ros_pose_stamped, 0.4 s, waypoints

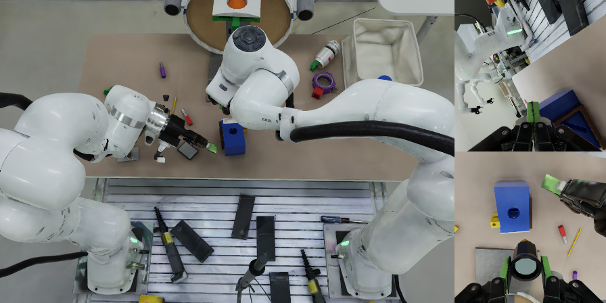R 346 36 209, 12 14 -98, -15 98 12, 38. L 262 86 86, -30 -86 -42, 43 28 -86, 0. Camera -245 18 1165, 42 2 -91, 2 -100 -1
right_pose: {position: {x: 0.3464, y: 0.0364, z: 0.2093}, orientation: {x: -0.073, y: 0.993, z: 0.065, w: 0.064}}
right_gripper: {position: 0.0383}
left_pose: {position: {x: 0.2617, y: 0.0856, z: 0.0855}, orientation: {x: -0.271, y: -0.799, z: 0.536, w: 0.004}}
left_gripper: {position: 0.0004}

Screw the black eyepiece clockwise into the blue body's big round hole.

right_pose: {position: {x: 0.3364, y: 0.0281, z: 0.1656}, orientation: {x: -0.143, y: 0.989, z: 0.021, w: 0.017}}
right_gripper: {position: 0.0002}
left_pose: {position: {x: 0.2676, y: 0.0850, z: 0.0592}, orientation: {x: -0.205, y: -0.845, z: 0.493, w: 0.035}}
left_gripper: {position: 0.0003}
